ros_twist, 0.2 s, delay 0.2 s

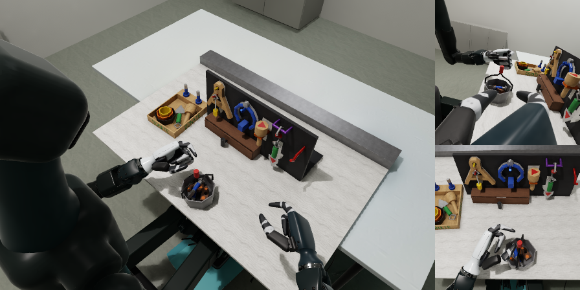R 382 -267 234, 4 99 -16, 98 -1 20, 28, tips -6 68 200, 0 113 197, -12 80 139, -35 88 135, -57 99 133. L 376 5 202, -1 -95 32, 97 6 22, 33, tips -16 80 183, -7 166 173, 5 111 123, 28 117 119, 51 127 115. Camera 28 -422 942, 47 43 -77, 67 -74 0

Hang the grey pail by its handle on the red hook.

right_twist: {linear: {x: 0.008, y: 0.132, z: -0.032}, angular: {x: 0.17, y: 0.10, z: 0.40}}
right_gripper: {position: 0.036}
right_thumb: {thumb_x: 0.000, thumb_y: 0.000, thumb_z: 0.000}
right_index: {index_x: 0.000, index_y: 0.000, index_z: 0.000}
right_middle: {middle_x: 0.000, middle_y: 0.000, middle_z: 0.000}
right_ring: {ring_x: 0.000, ring_y: 0.000, ring_z: 0.000}
right_little: {little_x: 0.000, little_y: 0.000, little_z: 0.000}
left_twist: {linear: {x: 0.005, y: 0.150, z: 0.028}, angular: {x: 0.08, y: -0.07, z: 0.01}}
left_gripper: {position: 0.040}
left_thumb: {thumb_x: 0.000, thumb_y: 0.000, thumb_z: 0.000}
left_index: {index_x: 0.000, index_y: 0.000, index_z: 0.000}
left_middle: {middle_x: 0.000, middle_y: 0.000, middle_z: 0.000}
left_ring: {ring_x: 0.000, ring_y: 0.000, ring_z: 0.000}
left_little: {little_x: 0.000, little_y: 0.000, little_z: 0.000}
